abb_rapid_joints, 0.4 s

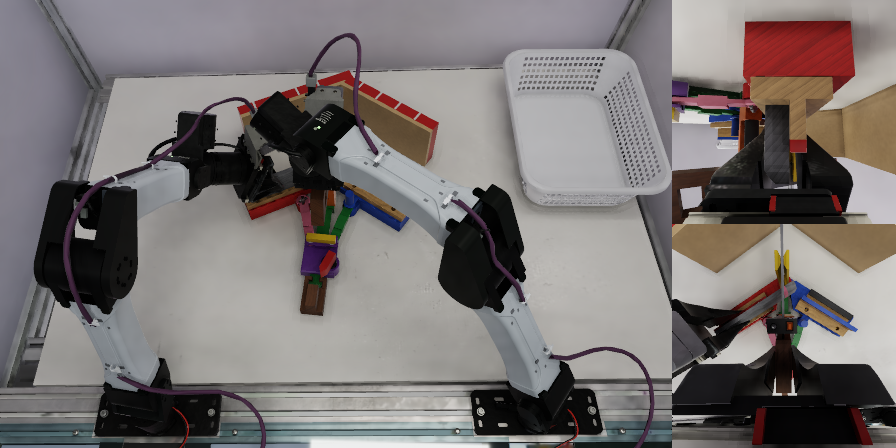R joints 50 126 123 -65 29 50, 361 36 145, 59 -5 -80, -10 -99 -1, 22. L joints -10 107 63 -3 46 38, 412 126 66, 35 -79 -50, 92 40 1, 22. Camera -177 -14 929, 50 3 -87, 0 -100 -3
T_ROB_R: MoveAbsJ [49.7,126.0,123.5,-64.6,28.8,50.2], vmax, fine, tool0;
T_ROB_R: g_MoveTo 21.8;
T_ROB_L: MoveAbsJ [-10.0,107.5,63.1,-2.9,45.9,37.8], vmax, fine, tool0;
T_ROB_L: g_MoveTo 21.9;

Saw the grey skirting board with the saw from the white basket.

T_ROB_R: MoveAbsJ [49.7,128.3,125.6,-66.9,27.3,50.2], vmax, fine, tool0;
T_ROB_R: g_MoveTo 0.0;
T_ROB_L: g_MoveTo 0.0;
